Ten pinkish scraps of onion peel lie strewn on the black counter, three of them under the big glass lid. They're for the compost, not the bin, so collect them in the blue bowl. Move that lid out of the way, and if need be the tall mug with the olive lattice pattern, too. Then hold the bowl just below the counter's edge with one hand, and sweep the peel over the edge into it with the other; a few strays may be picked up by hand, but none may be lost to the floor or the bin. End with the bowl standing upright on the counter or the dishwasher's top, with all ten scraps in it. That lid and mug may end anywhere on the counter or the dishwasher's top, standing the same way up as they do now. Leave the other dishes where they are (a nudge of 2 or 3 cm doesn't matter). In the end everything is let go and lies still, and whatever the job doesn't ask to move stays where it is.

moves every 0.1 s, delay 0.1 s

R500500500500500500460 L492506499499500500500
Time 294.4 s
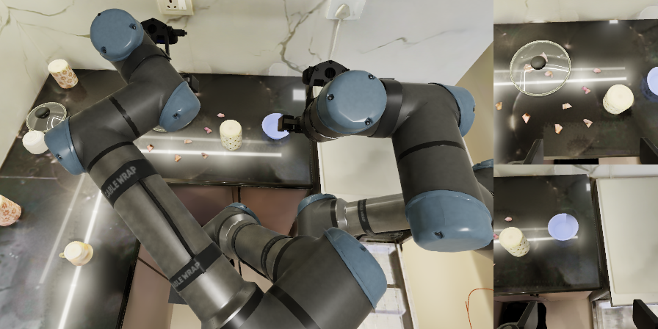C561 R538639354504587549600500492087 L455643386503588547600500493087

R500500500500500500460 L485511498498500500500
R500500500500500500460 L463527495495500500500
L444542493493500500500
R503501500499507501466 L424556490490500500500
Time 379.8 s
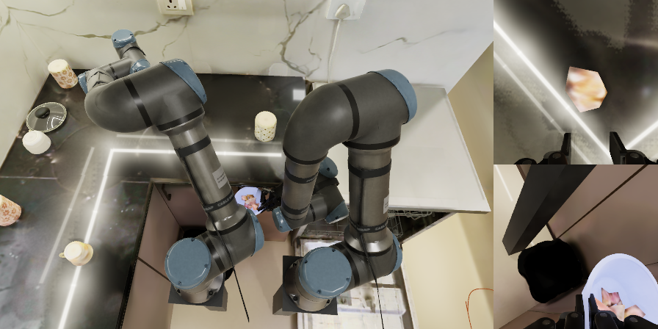C561 R514760351438577485427450547007 L399742464500600500434500425039

hold
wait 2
L507500495500500500490
L513501490500500500490
L527501478500499500490
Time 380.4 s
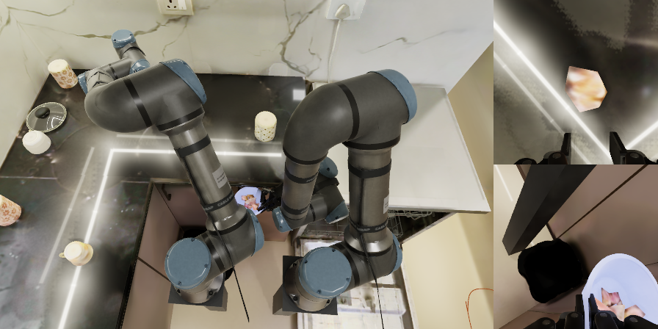C561 R514760351438577485427450547007 L399742464500600500434500425039

L539499467
L556499453500495500500
L569500441500492500500
L580500434500489500500
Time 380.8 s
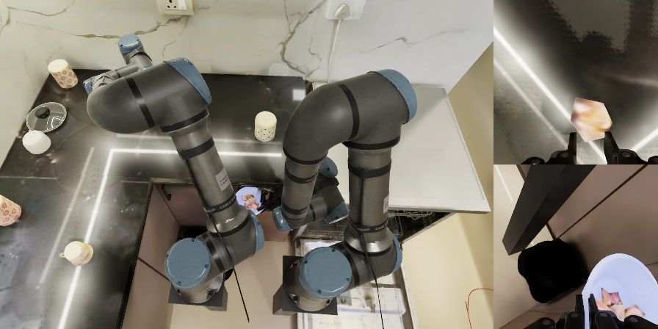C561 R514760351438577485427450547007 L407743456500600500435500424029

L586500430500487500500
L591500430501485500500
L594500431501484500500
L597500434501486500500
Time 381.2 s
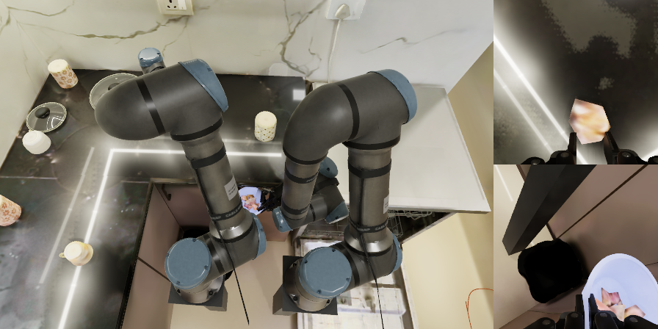C561 R514760351438577485427450547007 L427743440500600500443500418029

L599500437500489500500
L601500440500504500500
L602500443500517500500
L600500440500532500500
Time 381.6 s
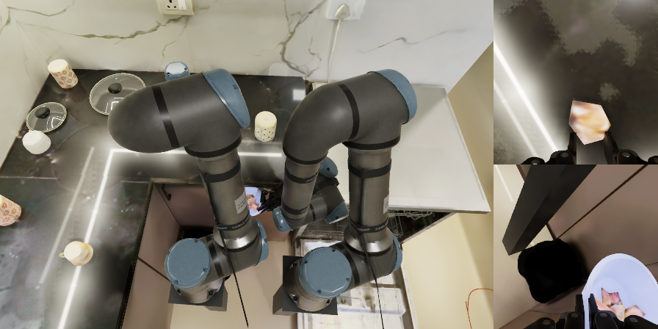C561 R514760351438577485427450547007 L451743425500600500450500413029

L598500436500542500500
L591500428500542500500
L585501421501538500500
L577501414501530500500
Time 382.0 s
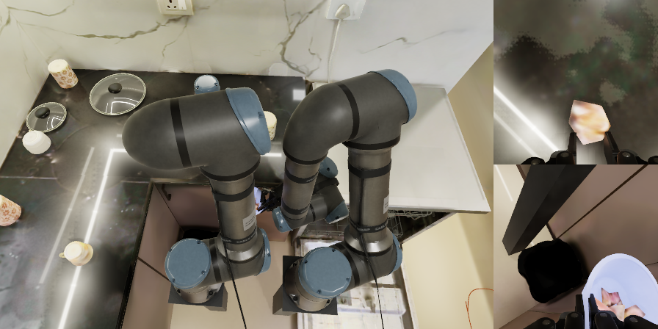C561 R514760351438577485427450547007 L474743410500600500427500432029

L570501409501523500500
L560501412500516500500
L552500417500512500500
L542500428500508500500
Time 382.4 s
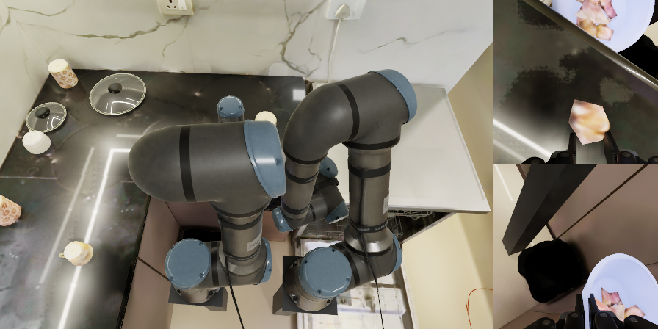C561 R514760351438577485427450547007 L492743390500600500414500449029

L535500438500505500500
L527500451500503500500
L521500461
L514500474
